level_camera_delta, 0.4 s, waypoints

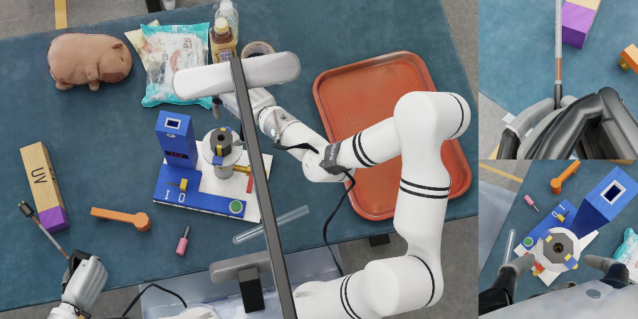R -22 1154 457, -39 89 -24, -54 -1 84, 62, tips 0 85 135, -12 139 153, -14 79 83, -30 81 74, -49 81 77. L -367 1325 201, -44 79 43, 73 3 69, 7, tips 2 96 114, 26 107 140, 27 71 84, 38 79 72, 51 86 60. Camera 1417, 0 95 32, 100 0 0

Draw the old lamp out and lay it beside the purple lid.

R501501500500500500508t500500500i500500500 L477537486495483490493t500500501i500501500
